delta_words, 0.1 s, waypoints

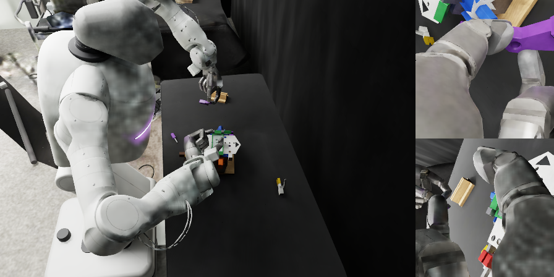R 30 788 758, 67 -6 74, 74 11 -66, 37, tips -48 -72 198, -46 -118 199, -24 -78 97, -5 -82 91, 16 -87 80. L 14 892 1069, -24 59 -77, 35 79 50, 12, tips -42 84 193, -42 104 193, -25 77 99, -5 79 94, 14 83 85. Camera 1058, 0 73 69, 100 0 0

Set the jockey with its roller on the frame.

R left 1 down 3 away 10 tipaway 7 cw 1 tipleft 6 open 2t500500500i500500500l500500500 L right 8 up 11 near 19 tipnear 8 ccw 3 tipleft 3 close 12i500500500
